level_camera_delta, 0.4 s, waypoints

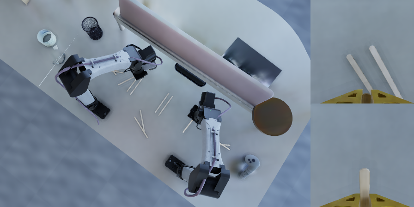R 211 899 36, 1 100 1, 79 0 -62, 5. L -92 906 273, 2 100 0, 46 -1 -89, 5. Camera 964, -1 99 12, 100 1 0

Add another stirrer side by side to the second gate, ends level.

R446509541497500501495 L527514492498466503495
